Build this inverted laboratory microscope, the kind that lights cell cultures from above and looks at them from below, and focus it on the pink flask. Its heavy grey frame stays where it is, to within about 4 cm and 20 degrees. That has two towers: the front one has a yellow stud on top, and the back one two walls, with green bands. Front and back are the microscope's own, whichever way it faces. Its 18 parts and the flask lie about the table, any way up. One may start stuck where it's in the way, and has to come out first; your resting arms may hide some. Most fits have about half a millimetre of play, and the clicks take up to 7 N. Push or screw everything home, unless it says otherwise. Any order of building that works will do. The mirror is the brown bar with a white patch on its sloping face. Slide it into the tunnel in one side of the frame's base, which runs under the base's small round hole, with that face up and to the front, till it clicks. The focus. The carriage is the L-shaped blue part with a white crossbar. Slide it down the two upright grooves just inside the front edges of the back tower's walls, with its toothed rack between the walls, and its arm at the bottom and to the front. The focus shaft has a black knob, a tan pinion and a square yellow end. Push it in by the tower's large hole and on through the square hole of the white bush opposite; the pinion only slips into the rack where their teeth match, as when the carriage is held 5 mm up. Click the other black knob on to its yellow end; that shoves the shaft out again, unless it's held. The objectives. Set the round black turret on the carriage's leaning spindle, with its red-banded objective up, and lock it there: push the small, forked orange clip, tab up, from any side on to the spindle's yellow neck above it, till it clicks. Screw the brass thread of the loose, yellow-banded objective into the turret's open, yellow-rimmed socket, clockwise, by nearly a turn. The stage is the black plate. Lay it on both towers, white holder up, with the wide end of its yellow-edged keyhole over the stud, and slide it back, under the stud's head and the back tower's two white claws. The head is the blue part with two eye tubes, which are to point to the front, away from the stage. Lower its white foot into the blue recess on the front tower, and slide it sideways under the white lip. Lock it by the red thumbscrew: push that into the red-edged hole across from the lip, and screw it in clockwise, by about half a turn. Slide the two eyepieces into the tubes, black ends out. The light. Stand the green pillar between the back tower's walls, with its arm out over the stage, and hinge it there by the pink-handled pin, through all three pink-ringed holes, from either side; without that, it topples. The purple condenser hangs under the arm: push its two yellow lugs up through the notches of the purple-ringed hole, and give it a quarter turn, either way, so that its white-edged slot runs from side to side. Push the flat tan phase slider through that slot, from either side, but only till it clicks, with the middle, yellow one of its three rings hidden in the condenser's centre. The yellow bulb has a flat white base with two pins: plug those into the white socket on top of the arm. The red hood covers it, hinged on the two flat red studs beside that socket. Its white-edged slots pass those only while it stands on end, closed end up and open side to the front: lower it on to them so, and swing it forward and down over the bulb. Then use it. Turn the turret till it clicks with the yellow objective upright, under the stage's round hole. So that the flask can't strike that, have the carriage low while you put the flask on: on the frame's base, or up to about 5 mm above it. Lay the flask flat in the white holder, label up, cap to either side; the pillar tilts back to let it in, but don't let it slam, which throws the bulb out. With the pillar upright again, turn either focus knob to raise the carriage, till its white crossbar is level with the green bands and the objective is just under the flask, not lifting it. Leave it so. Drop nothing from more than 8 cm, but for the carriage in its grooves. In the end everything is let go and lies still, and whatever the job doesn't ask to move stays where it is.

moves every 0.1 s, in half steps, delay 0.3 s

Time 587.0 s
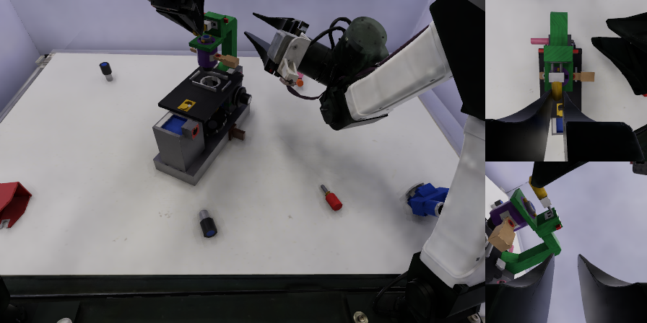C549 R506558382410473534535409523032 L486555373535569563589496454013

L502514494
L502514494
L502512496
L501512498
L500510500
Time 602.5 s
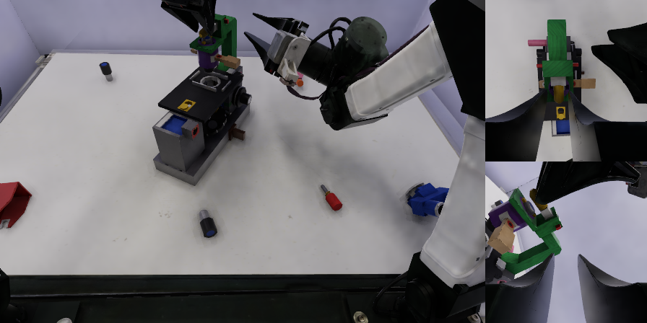C549 R506558381410474534535409523032 L488557376534574558589496454029

L424462448495492507500
L424474454492492508500
L416502462487490510529
L416530468483490514529
L413550465478490516521
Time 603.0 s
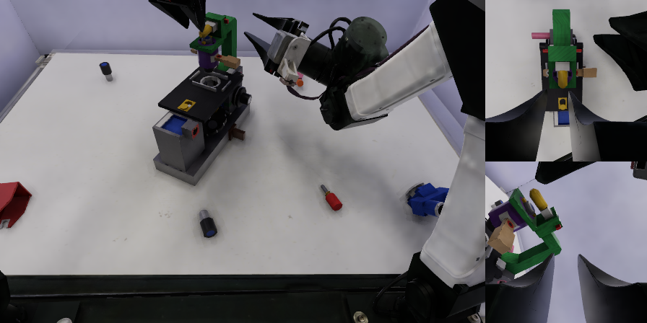C549 R506558381410474534535409523032 L481552371532574559590496456029

L411548464478490516500
L413540460481492514500
L412534456483492514500
L415534450484494513500
L418534452484494513500
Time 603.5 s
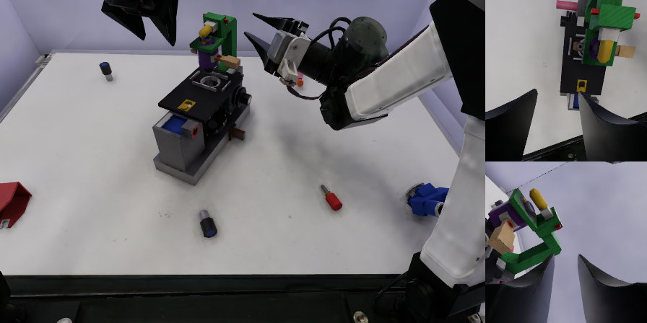C549 R506558381410474534535409523032 L466560368522582552594497465058

L421538451482494512500
L424540450482494512500
L424542448480494511500
L426542444480494511500
L426540444481492509500
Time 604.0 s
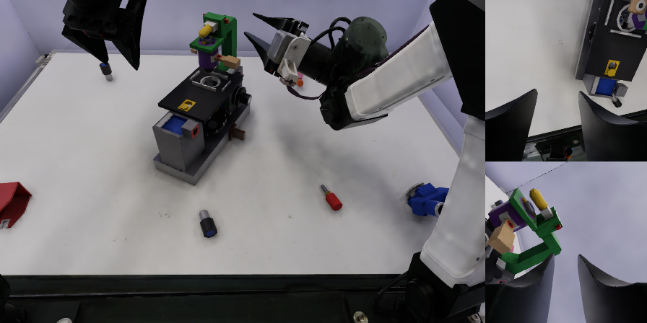C549 R506558381410474534535409523032 L451567361513588546596500473058

L427542442479492508500
L429542441479492508500
L429542441477492508500
L430544439478492506500
L430544439478490506500
